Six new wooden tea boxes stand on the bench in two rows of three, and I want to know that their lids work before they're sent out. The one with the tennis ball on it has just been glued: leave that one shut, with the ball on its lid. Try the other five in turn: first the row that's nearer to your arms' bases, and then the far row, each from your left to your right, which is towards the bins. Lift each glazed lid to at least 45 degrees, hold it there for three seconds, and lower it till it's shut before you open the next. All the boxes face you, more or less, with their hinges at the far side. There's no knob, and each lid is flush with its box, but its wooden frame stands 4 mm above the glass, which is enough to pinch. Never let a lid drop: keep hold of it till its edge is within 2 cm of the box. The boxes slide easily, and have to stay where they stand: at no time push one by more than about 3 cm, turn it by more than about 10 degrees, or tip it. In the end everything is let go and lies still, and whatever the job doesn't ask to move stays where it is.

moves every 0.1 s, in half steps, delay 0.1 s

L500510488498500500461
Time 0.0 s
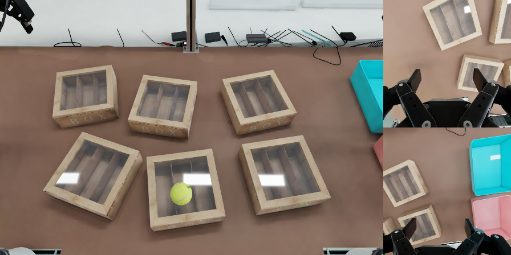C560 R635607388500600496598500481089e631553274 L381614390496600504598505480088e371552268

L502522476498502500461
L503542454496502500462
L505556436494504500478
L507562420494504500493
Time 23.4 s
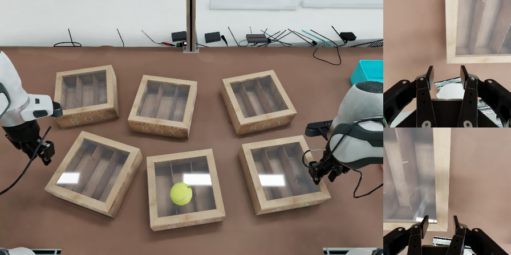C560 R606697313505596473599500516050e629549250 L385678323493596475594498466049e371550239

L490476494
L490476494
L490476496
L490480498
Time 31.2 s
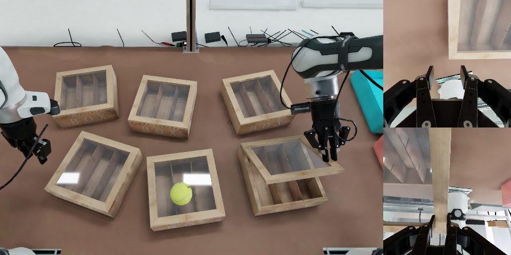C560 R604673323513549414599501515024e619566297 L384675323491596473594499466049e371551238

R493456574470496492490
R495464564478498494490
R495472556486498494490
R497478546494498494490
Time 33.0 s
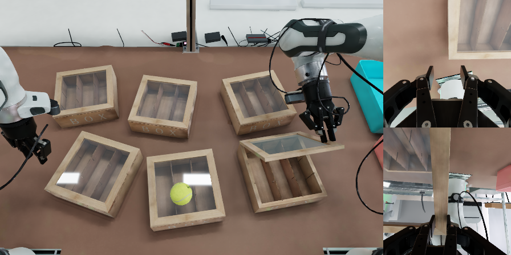C560 R602666334515534407599500516024e617578310 L384675323491596473594499466049e371551238

R504498492
R502500494
R502502494
R502502496
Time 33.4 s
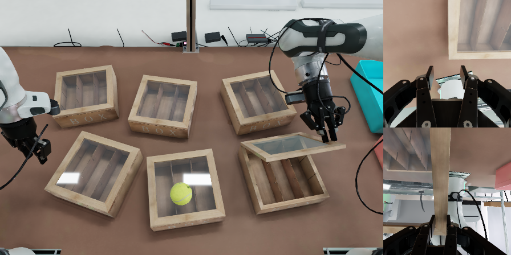C560 R603665333516534407599500517024e617577310 L384675323491596473594499466049e371551238

R502502496
R502502496
R502502496
R502502496
R500502496
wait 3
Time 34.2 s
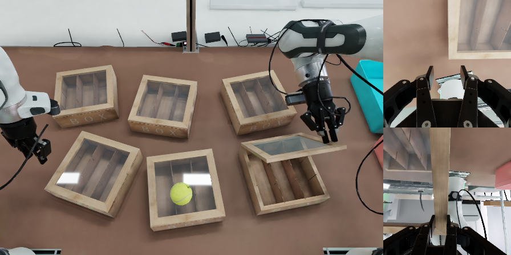C560 R603665332516533407599499517024e617577309 L384675323491596473594499466049e371551238

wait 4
R500500498504502502490 L498500514504496500505
R500500492506502502490 L494502528506494500505
R502506486512502502490 L487504556514490498505
R502510480514500504490 L479508582520486498500
R502512478516500504490 L473512592522482498500
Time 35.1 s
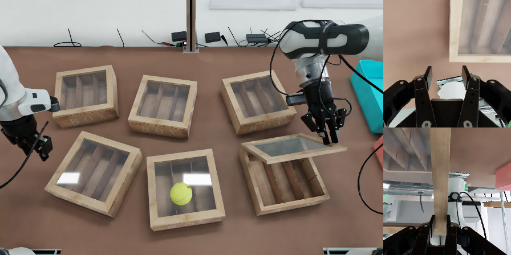C560 R603666331516536408599499517024e617575307 L384675328492597478595501470054e371550240

R504518474520500504490 L468514598522480498500
R504522472522500504490 L468514601522480496500
R504524470524500504490 L470512598522482496500
R506526470526500506490 L468514600522482498500
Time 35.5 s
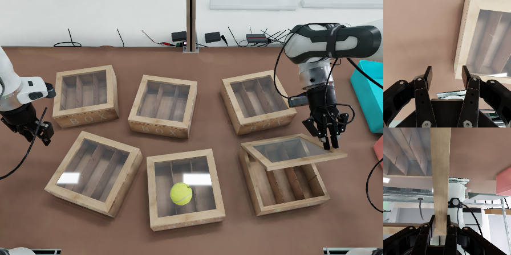C560 R604669328515545412599499516024e619569301 L380676342495599488598503479054e371550246

R506530470526500506490 L468514600522480498500
R506528472524500506490 L470514598522480498500
R504530474526500506490 L468514600524480498500
R504530474526500504490 L466516601524480498500
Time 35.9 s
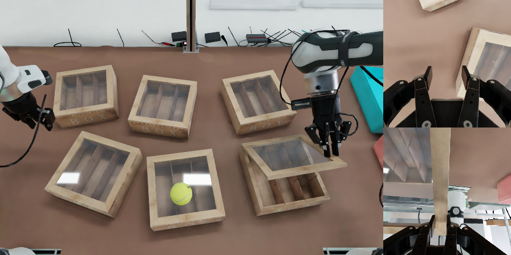C560 R605673323514556418599499516024e620562292 L377678355496600499599504489054e371550254

R504530476524500504490 L466516595524482498500
R502532478526500504490 L466520597524482498500
R504534480526500504490 L466522597524480498500
R502532482526500504490 L466524595522480498500
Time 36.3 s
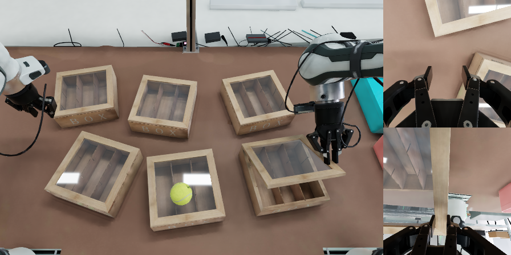C560 R605678320513565425599499516024e622558284 L374681369497599510600504499054e370551263

R502532484526500504490 L466530593524480498500
R502532486526500504490 L466536595524480500500
R502532486526500504490 L467538589524482500500
R502536488528500506490 L469550582524482498500
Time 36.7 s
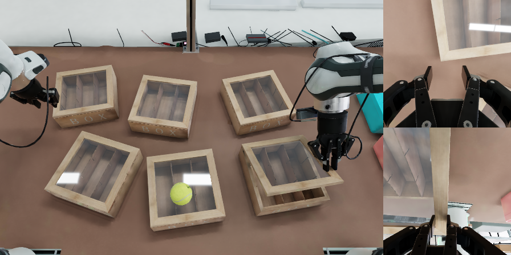C560 R606683317511574434599499516024e623554276 L371686382495598520600503509054e369554273

R500538488530500506490 L471562576524480496500
R500530492524500504490 L475554558520484498500
R498532492528500504490 L479546540516486498500
R498536494530500506490 L488536528514490498500
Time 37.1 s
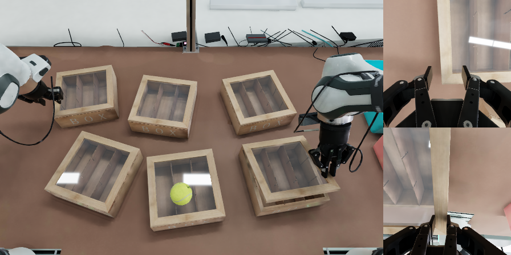C560 R606689314510582443599499517024e625552268 L368695390493596529599502517054e368557283

R498542494534500507490 L494516518512494498500
R498542496534502507490 L494502512510496498500
R498536498532502507490 L494492510508498498500
R496532500528502506490 L492486508506498500500
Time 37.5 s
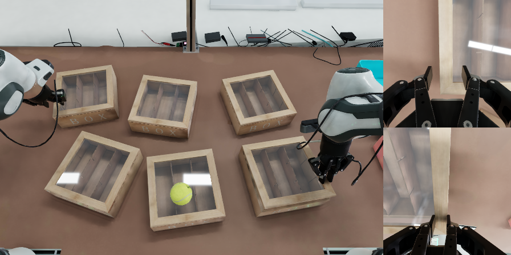C560 R607696312508590457598499517024e626550262 L368699392493595531598501519054e368560288

R496524502524502504490 L492486506506498500500
R494518504520504504490 L492488506
R494510506514504504490 L492490504
R494504508510504504490 L496492500
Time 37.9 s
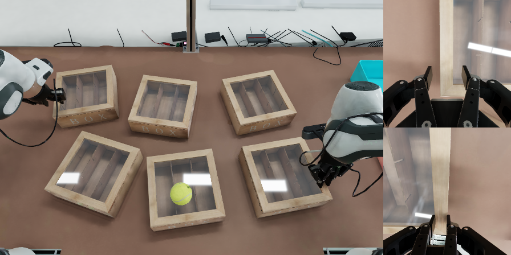C560 R607701311507594466598499518024e627550257 L367698393493594533598500520054e368560288

R494500510508504502490 L498494496
R492500510506506502490 L500496494
R492498510504506502526 L502496494
R492498510504506502526 L500496494
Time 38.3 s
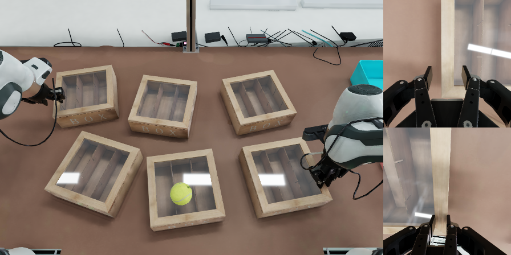C560 R607701311507594468598499519024e627550256 L367698393493594533598500520054e368560288

R492492510504506502526 L500496494
R492486512504506502516 L500496494
R492468514504506502500 L500496492
R492452514502506502500 L500496492
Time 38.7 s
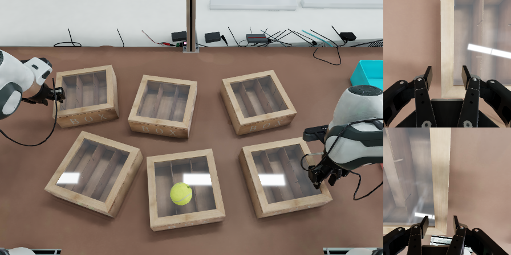C560 R607700311507595469598499519050e628549254 L367697393493594534598500520054e368560288

R492426514 L500496494
R492408516 L500498494
R490410520502506502500
R488414528502506502500
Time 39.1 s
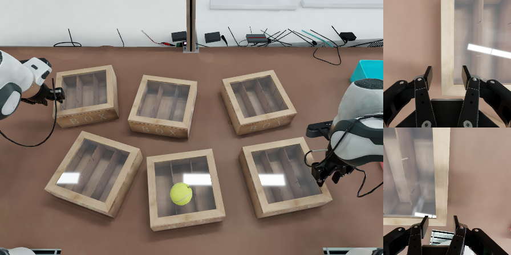C560 R607692311507595469598499519050e629549247 L367697392493594534598500520054e368559287

R487424532500506502500
R489434534500506502500
R489444534498506502500
R491452532498506502500
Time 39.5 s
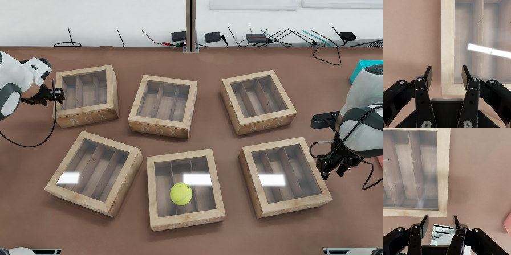C560 R607683314506595471598499519050e631550241 L367697392493594533598500520054e368559287

R494460528496506502500
R494464526496506500500
R496466526498506500500
R496466528498506500500
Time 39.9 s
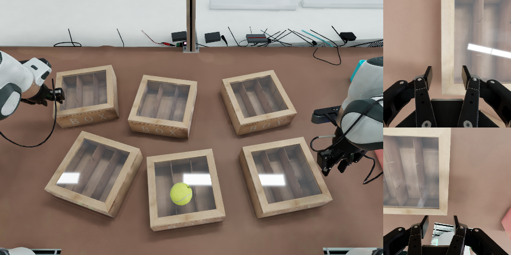C560 R606680315506595470598499519050e631550240 L367697392493594533598500520054e368559287

R496466530498506500500
R498464530498506500500
R498470528498506500500
R500474524498506500500
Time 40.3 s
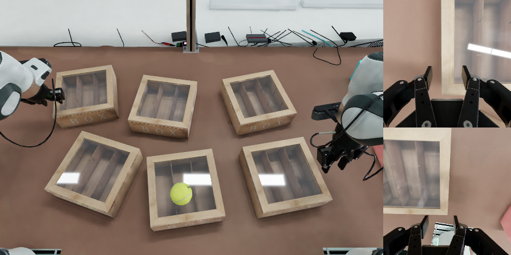C560 R605678317506595470598499519050e631550240 L367697392493594533598500520054e368559287

R502478520498506500500
R502480518496506500500
R502482518496506500500
R502482520
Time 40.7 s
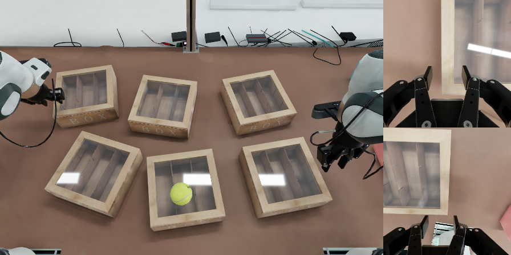C560 R605677317506595470598499518050e631550240 L367697392493594533598500520054e368559287

R500484520
R500492514
R500500508
R500508504
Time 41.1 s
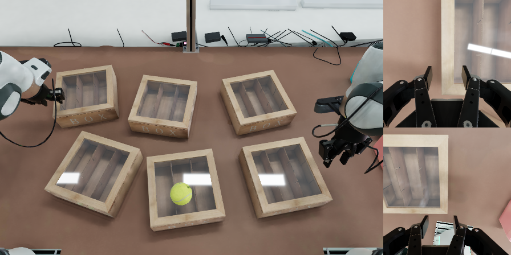C560 R606674319505595470599500516050e631550240 L367697392493594533598500520054e368559287

R498510502
R498508502
R498506502
hold
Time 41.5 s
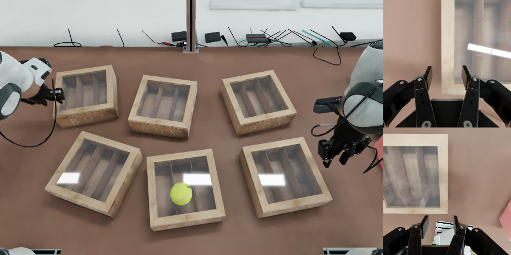C560 R606675319505595468599500516050e631550242 L367697392493594533598500520054e368559287

hold
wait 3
L500506502
L500512502
L500514502
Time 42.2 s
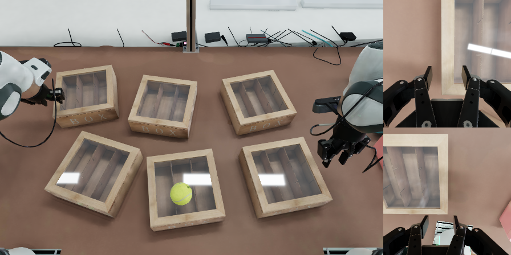C560 R606676319505595468599500516050e631549243 L367697392493594533598500520054e368559287

L500520502
L500526502
L500528502
L502528504
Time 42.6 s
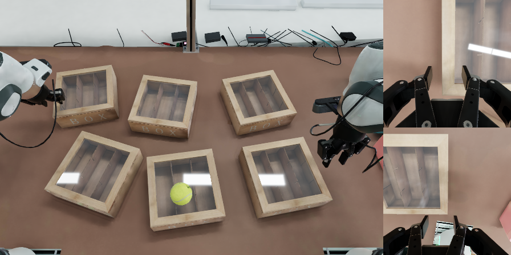C560 R605676319505595468599500516050e631549243 L367698392493594533598501520054e368560288

L502526504
L502526504
L500524506
L500524506
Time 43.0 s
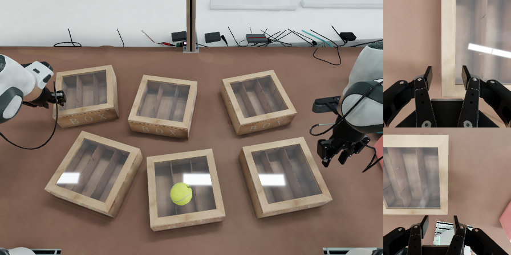C560 R605676320505595468599500516050e631549243 L367701392493594533598500520054e369560289

L500524506
L500524508
L500526506
L500500500
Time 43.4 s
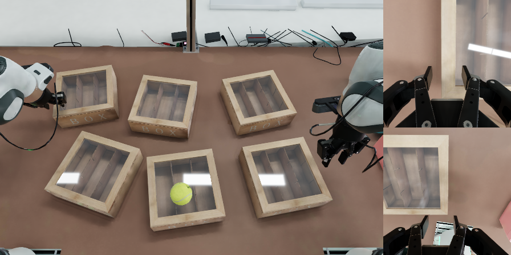C560 R605676320505595469599500516050e631549243 L367702392493594534598500520054e369561290

hold
R502500496
R502502496
hold
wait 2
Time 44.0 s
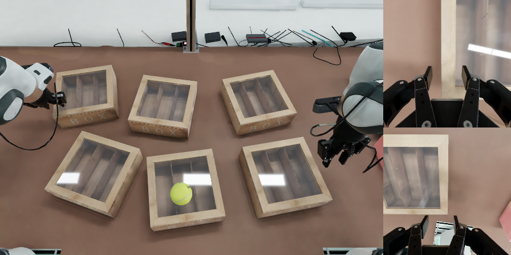C560 R606676319505595469599500516050e631550242 L367702392493594534598500520054e369561290

hold
hold
hold
hold
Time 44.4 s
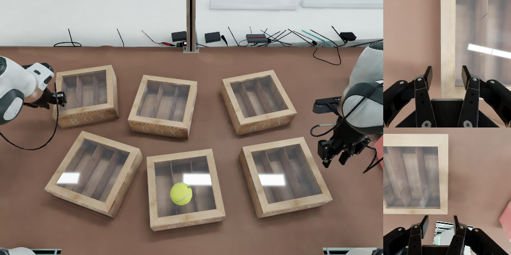C560 R606676319505595469599500516050e631550242 L367702392493594534598500520054e369561290

hold
hold
L498500500500500500460
L498500500500500500460
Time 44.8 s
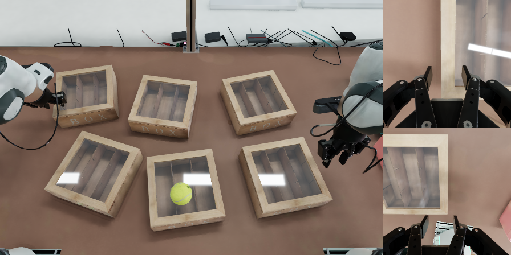C560 R606676319505595469599500516050e631550242 L367702392493594534598500520053e368561290

L498500500500500500460
L498504496500500500463
L498506496500500500475
L498506496500500500475
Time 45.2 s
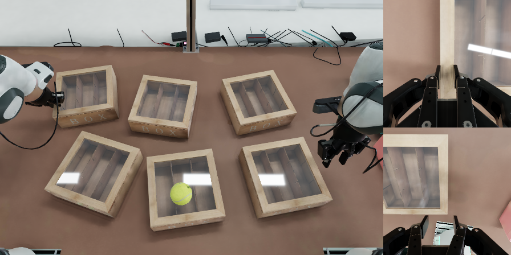C560 R606676319505595469599500516050e631550242 L367701392493594534598500520024e368561290

L498506496500500500475
L498506496
L498506496
L498506496
L498506496
L498500496
L500492496
L498478498502500500490
L498466502
L498448508
L498432514
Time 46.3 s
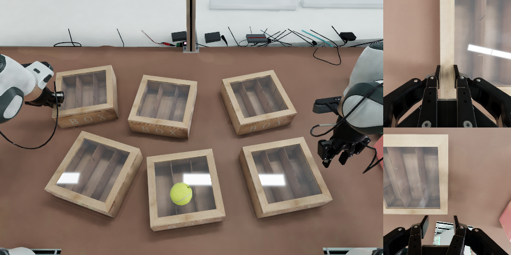C560 R606676319505595469599500516050e631550242 L367700392493594533598500520025e368560289

L498418520500500500490
L496412524498500500490
L496412530494500498490
L495416534490500498490
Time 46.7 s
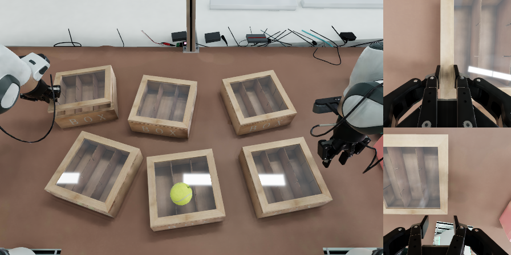C560 R606676319505595469599500516050e631550242 L367691393493595529598501520025e368558284

L493422538486500496490
L493426544482500496490
L493430550478500494490
L493434554474500494490
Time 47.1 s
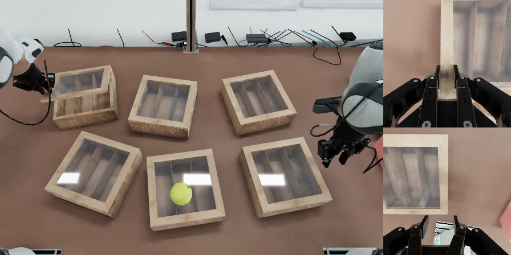C560 R606676319505595469599500516050e631550242 L366681396496598517598501520025e367557283

L493442562472500494490
L493452572470500494490
L491462582468500491490
L491468588468500491490
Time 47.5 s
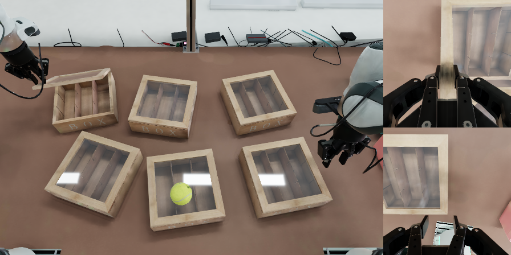C560 R606676319505595469599500516050e631550242 L365671398499600499598501520025e367560288

L489476588470498494490
L489480586474498494490
L491488576482498496490
L491496568488496496490
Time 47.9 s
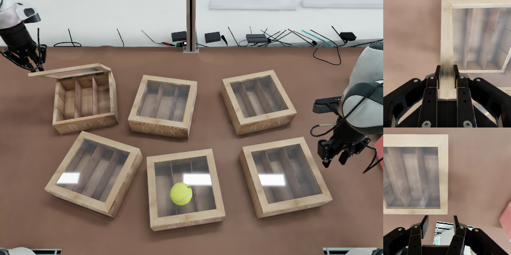C560 R606676319505595469599500516050e631550242 L364666405503598482598500518025e365568300

L493502556496496498490
L493508546
L495508536
L496506530
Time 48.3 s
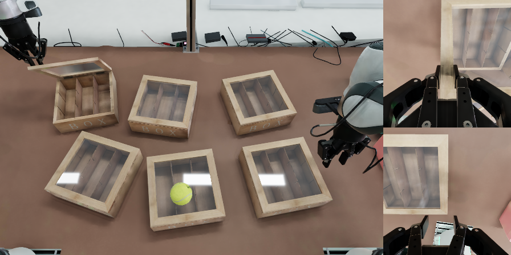C560 R606676319505595469599500516050e631550242 L364665408504598478598500518025e364572305

L496506528504496502490
L496506528504496502490
L496506528504496502490
L496506528504496502490
L496506526504496502490
L496506526
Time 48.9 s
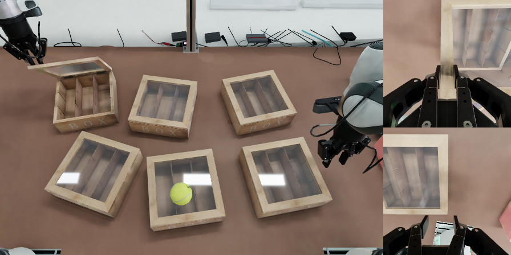C560 R606676319505595469599500516050e631550242 L364665408504598479598500518025e364573306

L496508520
L496508514
L496508508
L496508504
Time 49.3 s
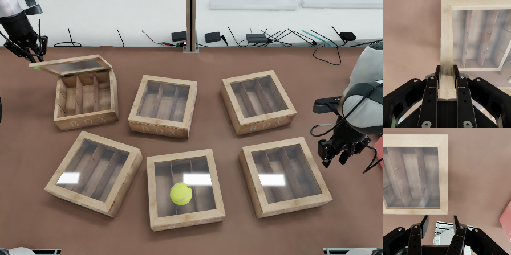C560 R606676319505595469599500516050e631550242 L364665411504598480598500519025e364574307

L496506502
L496506500
L496506500
L496506500
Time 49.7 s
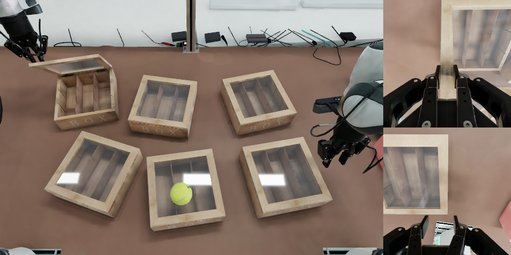C560 R606676319505595469599500516050e631550242 L364665411504598480598500519025e364574307

L496506500
L496506500
L496504500
L496504498
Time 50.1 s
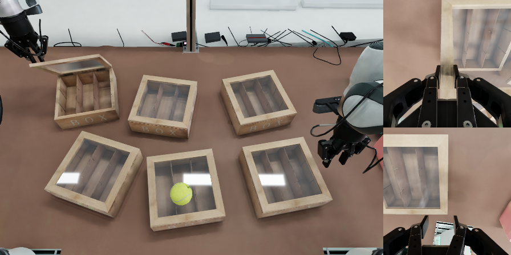C560 R606676319505595469599500516050e631550242 L364666412504598480598500520025e364575307

L496502498
L496502498
L496502498
L496502498
L496502496
L496502496
L496502496
L496502496
L498500496
L498498496
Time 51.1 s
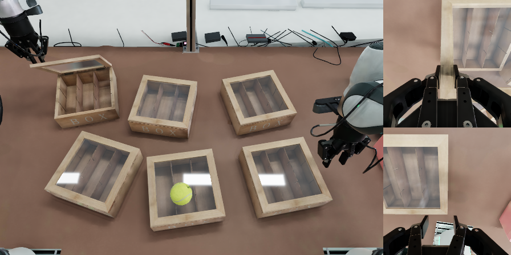C560 R606676319505595469599500516050e631550242 L363666411504598480598500520025e364575307

L498498496
L498496498
L498496498
L500492490502500500490
L502490482504500500490
L504496472510500502490
L507500462516500502490
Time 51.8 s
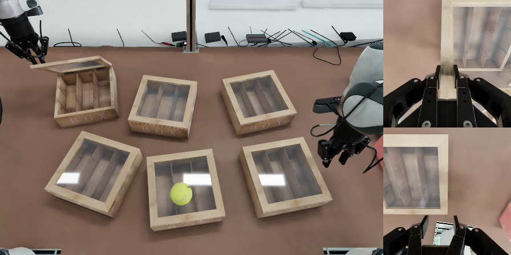C560 R606676319505595469599500516050e631550242 L363667411503598482598500520025e364573306

L509508450524500504490
L511514440528500506490
L513518432532500507490
L515520428532498507490
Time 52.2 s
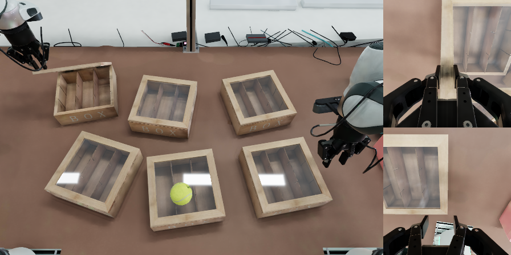C560 R606676319505595469599500516050e631550242 L364672409501600496598500519025e365566297

L515522428532498507490
L513524430532498507490
L513524434530498506490
L513526438528498506490
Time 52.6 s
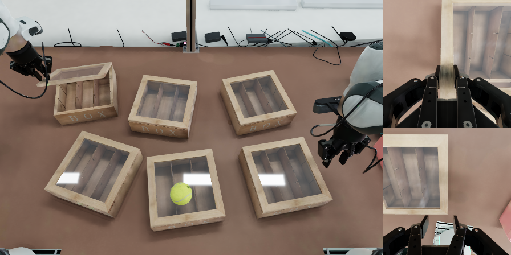C560 R606676319505595469599500516050e631550242 L365679403497599515598500519025e367560288

L513526442526496504490
L511526448524496504490
L507526454522496504490
L505528460520496504490
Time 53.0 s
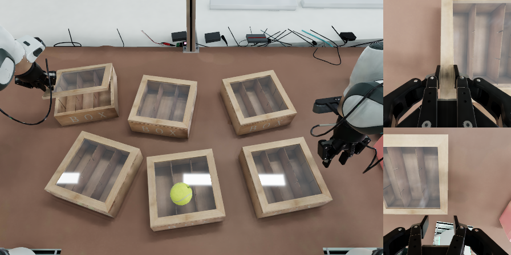C560 R606676319505595469599500516050e631550242 L366686398495596529598500518025e367557284

L503528464516496504490
L500530470514496502490
L498532476510496502490
L498536484508496502490
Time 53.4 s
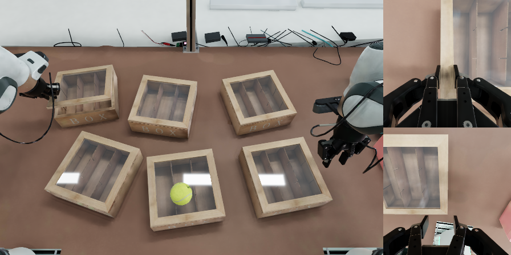C560 R606676319505595469599500516050e631550242 L368692393493592538598500518025e368558284

L496538490506494502490
L496538496504494500490
L494532502502494500490
L492526504
